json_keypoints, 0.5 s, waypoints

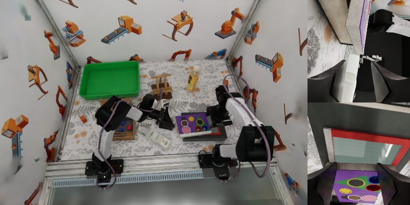R 203 -298 73, 5 -9 -99, -100 -8 -4, 70. L 187 -73 67, -36 -92 -18, -5 -17 98, 45. Camera -193 27 950, 52 -1 -85, -5 -100 -2
{"right": {"points": [197.2, -287.0, 191.9, 248.2, -294.4, 74.4, 158.4, -301.7, 70.6]}, "left": {"points": [229.3, 37.1, 88.0, 184.9, -78.5, 99.1, 188.3, -67.5, 34.8]}}

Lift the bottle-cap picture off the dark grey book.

{"right": {"points": [192.9, -279.8, 191.7, 240.1, -286.6, 72.7, 150.0, -292.8, 71.6]}, "left": {"points": [229.5, 37.0, 88.3, 185.0, -78.7, 99.4, 188.4, -67.5, 34.8]}}
